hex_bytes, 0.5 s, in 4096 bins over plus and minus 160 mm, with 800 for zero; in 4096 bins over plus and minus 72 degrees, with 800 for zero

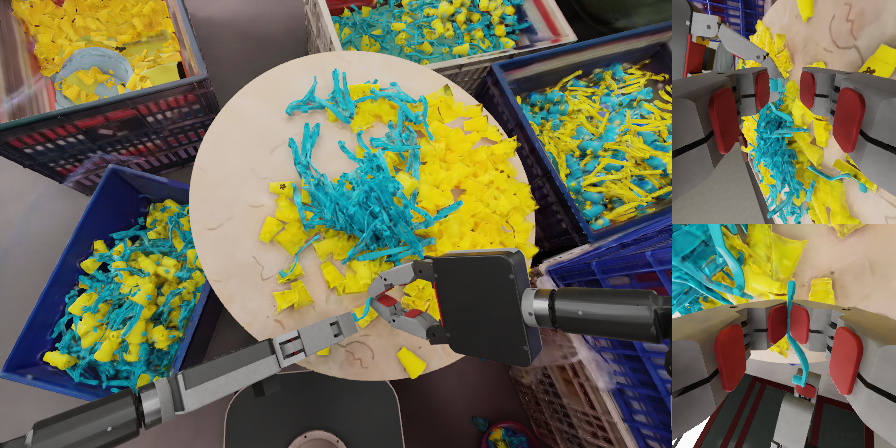R 126 607 40, -57 82 10, 21 27 -94, 12. L 58 564 -15, 82 50 28, -46 87 -19, 38. Camera 668, 8 96 28, 100 -9 0

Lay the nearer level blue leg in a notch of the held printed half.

800800800800800800E4F7C97B48118117E88D5A4C
